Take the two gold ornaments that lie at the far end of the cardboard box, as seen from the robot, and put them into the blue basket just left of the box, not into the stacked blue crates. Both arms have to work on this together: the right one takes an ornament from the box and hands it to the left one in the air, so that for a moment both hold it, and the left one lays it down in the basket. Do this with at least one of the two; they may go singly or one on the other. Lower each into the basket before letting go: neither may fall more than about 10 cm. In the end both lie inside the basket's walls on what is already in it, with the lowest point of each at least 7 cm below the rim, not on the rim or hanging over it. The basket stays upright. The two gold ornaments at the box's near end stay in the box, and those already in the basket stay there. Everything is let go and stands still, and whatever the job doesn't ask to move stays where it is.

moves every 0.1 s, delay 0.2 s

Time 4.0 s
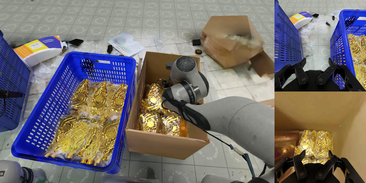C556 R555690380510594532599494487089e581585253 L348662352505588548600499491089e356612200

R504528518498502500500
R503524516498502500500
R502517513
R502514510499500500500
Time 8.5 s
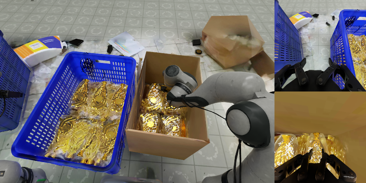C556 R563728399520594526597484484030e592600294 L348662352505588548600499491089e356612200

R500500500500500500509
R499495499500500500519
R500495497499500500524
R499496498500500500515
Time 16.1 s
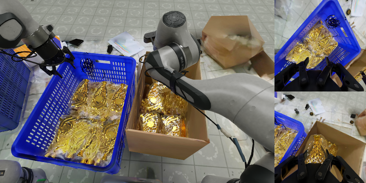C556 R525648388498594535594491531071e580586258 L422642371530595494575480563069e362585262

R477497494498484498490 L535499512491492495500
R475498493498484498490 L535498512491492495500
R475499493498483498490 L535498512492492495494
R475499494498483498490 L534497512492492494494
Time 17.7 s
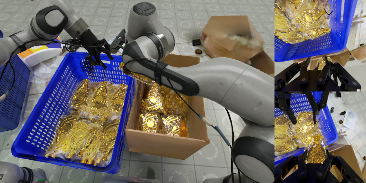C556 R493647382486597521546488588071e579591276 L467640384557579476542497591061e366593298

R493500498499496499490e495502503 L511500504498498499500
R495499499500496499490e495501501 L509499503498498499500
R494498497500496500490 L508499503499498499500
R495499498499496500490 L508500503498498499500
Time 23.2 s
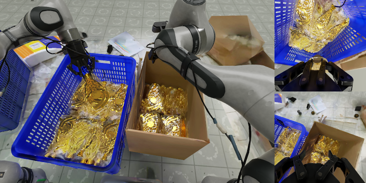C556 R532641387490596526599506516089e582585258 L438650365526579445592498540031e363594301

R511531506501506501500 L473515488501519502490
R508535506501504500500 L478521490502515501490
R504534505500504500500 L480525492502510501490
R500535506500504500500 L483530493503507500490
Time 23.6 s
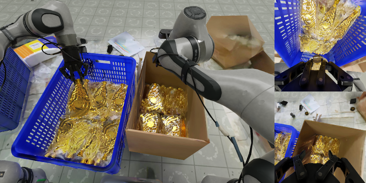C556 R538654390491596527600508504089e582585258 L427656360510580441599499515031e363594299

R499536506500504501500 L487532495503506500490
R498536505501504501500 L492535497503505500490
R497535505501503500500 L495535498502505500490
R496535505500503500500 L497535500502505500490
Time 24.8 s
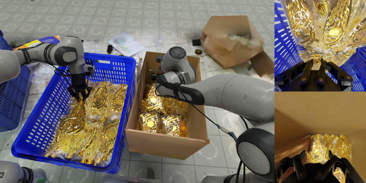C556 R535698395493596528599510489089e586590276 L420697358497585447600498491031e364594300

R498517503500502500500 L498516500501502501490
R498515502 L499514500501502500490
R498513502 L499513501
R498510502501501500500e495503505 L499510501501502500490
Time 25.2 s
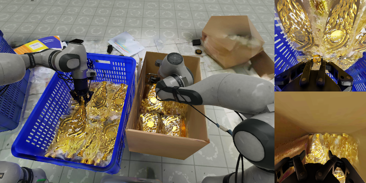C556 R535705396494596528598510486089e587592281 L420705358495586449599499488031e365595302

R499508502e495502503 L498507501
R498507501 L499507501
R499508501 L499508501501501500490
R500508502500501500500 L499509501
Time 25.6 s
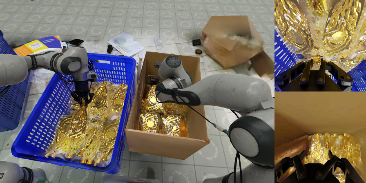C556 R535708396494596529598511485089e586593283 L420708358494586449599498486031e365596303

R498507501 L499507500
R498503501 L499503500
hold
hold
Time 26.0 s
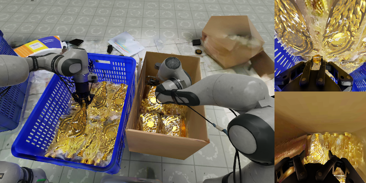C556 R535711397494596528598511484089e586594285 L420710358494586450599498485031e365596304

hold
hold
hold
hold
hold
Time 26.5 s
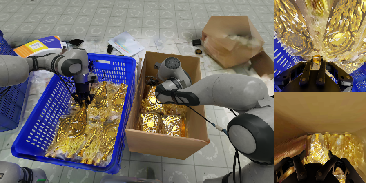C556 R535711397494596529598511484089e586594285 L420710358494586450599498485031e365596304

hold
R496513505 L500500500500500501528
R491527510 L500499500500500501528
R488536514500499500500 L500499500500500500528
R490534514 L500498500499500500519
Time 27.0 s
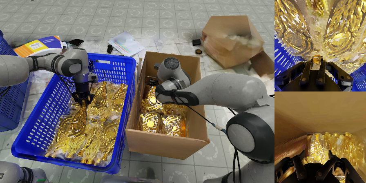C556 R534714398495596528598510484089e586596287 L420710358493587450599499485035e365596304

R496525510 L500484500501500499510
R498523507 L501469500503500499500
R500523506 L500459499504500499500
R500516505 L500472497
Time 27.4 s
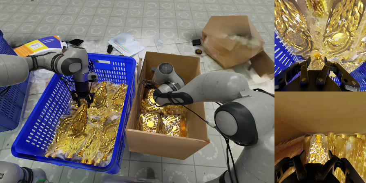C556 R531729402495596528598510485089e584603298 L420705359494588452599499485058e365595301

R499506502 L501478499502500498500
R499498501 L501474501503500498500
R500498500 L500461500504500498500
L500470497
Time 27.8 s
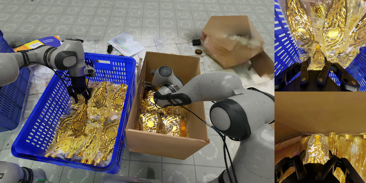C556 R531733404494596528598510485089e584606301 L420693359496590456599497485058e365591293

R500500500500499500460 L499476499502500499500
R500500500500499500460 L497475501503500499500
R500500500500500500460 L496462500504500498500
R500501500500500500460 L497471497
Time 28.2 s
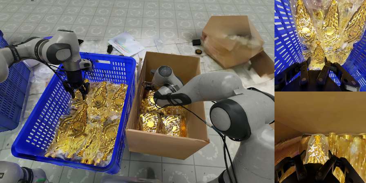C556 R531733404495596528598510486077e584606301 L419681359497592460599497484058e364588286

R500501500500500500460 L494477500502500498500
R500501500500500500460 L490477503503500498500
R500501500500500500460 L487464503504499497500
L490473498503500498500
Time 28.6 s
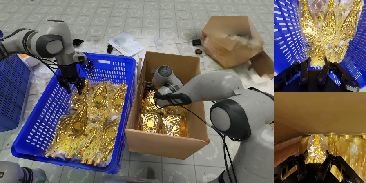C556 R531733404495596528598510485070e584606301 L417669360499594465599495484058e364587280

L489480500502500497500
L484480502503500497500
L478469503504499496500
L485476499503500497500
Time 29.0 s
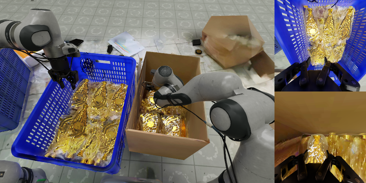C556 R531733404495596528598510485070e584606301 L411658361503595469598491484058e363585274

L487481501502500497500
L485483504502500497500
L481476503503499497500
L485479499502499498500
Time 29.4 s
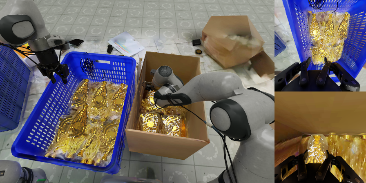C556 R531733404495596528598510485070e584606301 L406649362507596473598488484058e362585269

L493490499501500499500
L494493502501500498500
L493492502
L493490501
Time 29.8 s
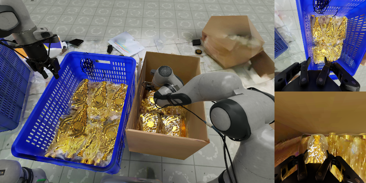C556 R531733404494596528598510485070e584606301 L400642363511596476598485484058e361584266

L495493499501500499500
L496495500
L495495500
L496495500
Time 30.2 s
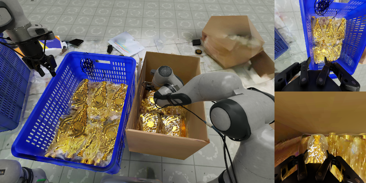C556 R531733404494596528598510485070e584606301 L398639363512597477598484484058e361584266

L497494501501500499500
L498497501
L499499500
hold
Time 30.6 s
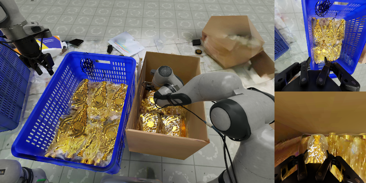C556 R531733404494596528598510485070e584606301 L396637363513597478597484484058e361584265

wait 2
R501476496
R502452492
R504433488
R504435486
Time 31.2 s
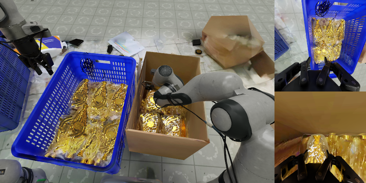C556 R531729404494596529598510485070e584604299 L396636363513597479597483484058e360584264

R502443488
R504443489
R504439488
R502439487
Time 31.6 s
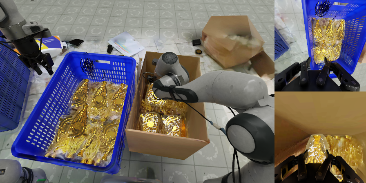C556 R532700399495596529598510485070e585593282 L396637363513597479597483484058e361584264

R502441489
R503441489
R502441488
R500441487
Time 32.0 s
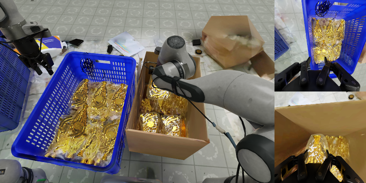C556 R533675395495596529598510485070e584588269 L396637363513597479597483484058e361584264

R490447484
R482452481
R473468480
R471480481499500502490
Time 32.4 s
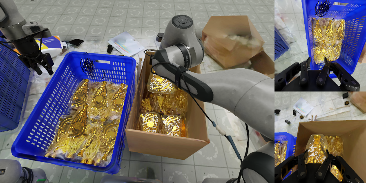C556 R530653390495596529598510485070e582586261 L396637363513597479597483484058e361584264

R471489483
R470493484
R467495482500500501490
R466499483
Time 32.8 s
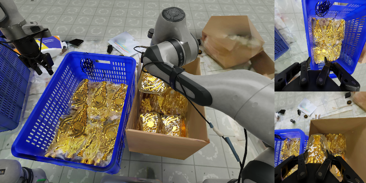C556 R518647384492596528598512485070e581586259 L396637363513597479597483484058e361584264

R468499485500500501490
R468499485500500501490
R468499484500500501490
R468499484500500501490
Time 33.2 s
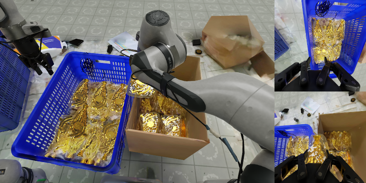C556 R504647378491595529598514485070e579586260 L396637363513597479597483484058e361584264

R467498484
R467499485500500501490
R467499484500501501490
R468498484
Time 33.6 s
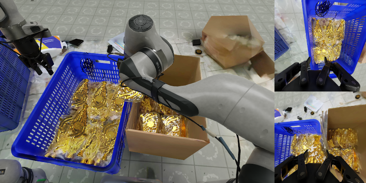C556 R490648373489595529598516485070e577587263 L396637363513597479597483484058e361584264

R468498484500500501490
R468498485
R468499485500500501490
R467499484
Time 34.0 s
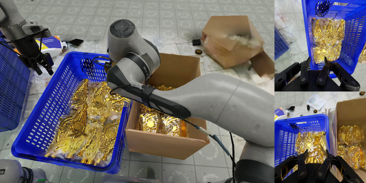C556 R476648367487595529597518485070e575589268 L396637363513597479597483484058e361584264

R468503484500500501490
R469506485501500502490e488505506
R472515487500500501490e487506507
R475520489
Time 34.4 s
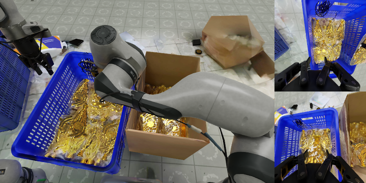C556 R463650362485594529597520485070e571592273 L396637363513597479597483484058e361584264

R482527493499501497490
R487529497499500496490
R493531498498500496490
R497530499498500497490
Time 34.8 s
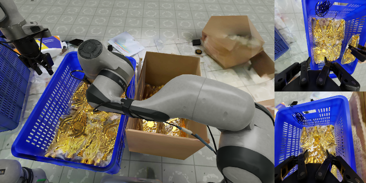C556 R455662359488595528597517484070e567595278 L396637363513597479597483484058e361584264

R500531501499500497490
R499532500499500497490
R498533499499500496490
R499532501499500497490
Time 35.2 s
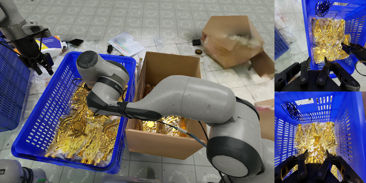C556 R454676359493597525598512484070e563599283 L396637363513597479597483484058e361584264

R498532501499500497490
R499532501499500497490
R499532501499500497490
R498529501499500497490
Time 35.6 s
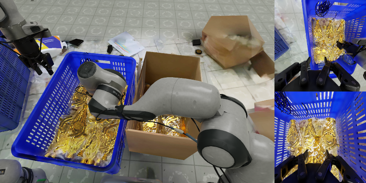C556 R454691359498597523598506483070e560603288 L396637363513597479597483484058e361584264

R499517501
R499512501
R500511500500500499490
R500515500499500498490
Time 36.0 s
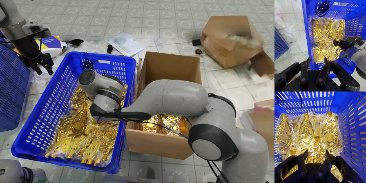C556 R453701360500598522599503483070e557608292 L396637363513597479597483484058e361584264

R498513500
R498505501e494502497
R500502500e496499496
R500503498500500499490
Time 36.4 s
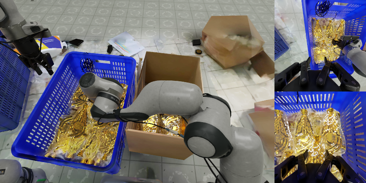C556 R453707360502598521599501483070e555610293 L396637363513597479597483484058e361584264

R501504498
R500505500
R499504500499500499490
R499502500
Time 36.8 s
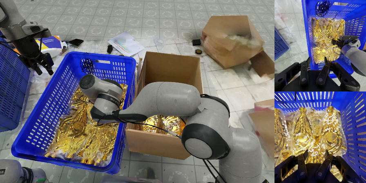C556 R453710360503598521599500483070e554611293 L396637363513597479597483484058e361584264

hold
R500497500
R500497499
R501497500
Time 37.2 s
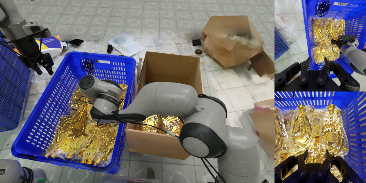C556 R453711360504598520599499483070e553612294 L396637363513597479597483484058e361584264

R500496499
R500496499
R500497499
hold
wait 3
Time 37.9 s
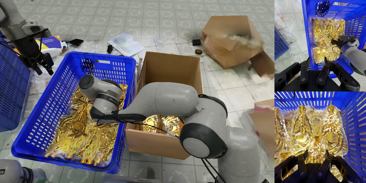C556 R453711360504598520599499483070e553611294 L396637363513597479597483484058e361584264

R500499500500500500519
R500499500500500500519
R500499500500500500519
R501499500500500500513
R501474499501500502500
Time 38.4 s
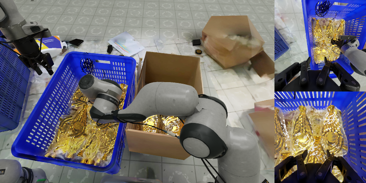C556 R453710360504598520599499483086e554611293 L396637363513597479597483484058e361584264

R502450498502500504500
R504434496502500505500
R505441495502500504500
R501447498502499504500
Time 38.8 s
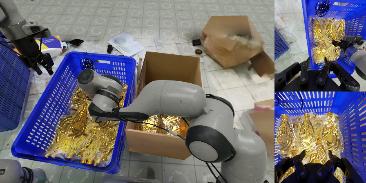C556 R453692359500597523598504483089e557606289 L396637363513597479597483484058e361584264

R502445498502500504500
R502446497501500504500
R502451497501500503500
R501475499
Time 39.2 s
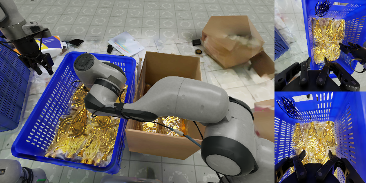C556 R454669358494596526598511484089e562599282 L396637363513597479597483484058e361584264

R500493500
R499505501
R499502502
hold
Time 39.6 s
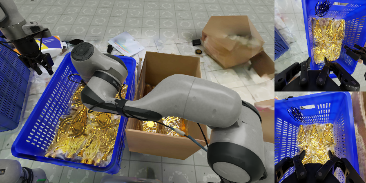C556 R454663358493596526598512484089e563597280 L396637363513597479597483484058e361584264

hold
hold
hold
hold
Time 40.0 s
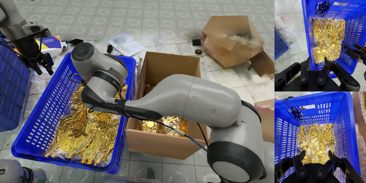C556 R454663358492596526598512484089e563597280 L396637363513597479597483484058e361584264

hold
hold
hold
hold
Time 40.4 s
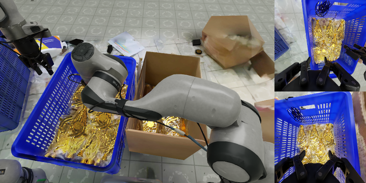C556 R454663358492596526598512484089e563597280 L396637363513597479597483484058e361584264

hold
hold
hold
hold
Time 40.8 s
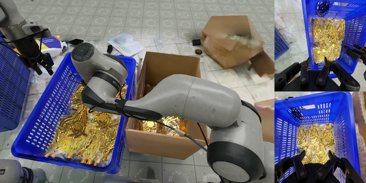C556 R454663358492596526598512483089e563597280 L396637363513597479597483484058e361584264

hold
hold
hold
hold
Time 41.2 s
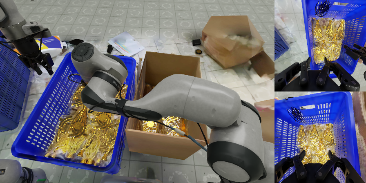C556 R454663358492596526598512483089e563597280 L396637363513597479597483484058e361584264

done
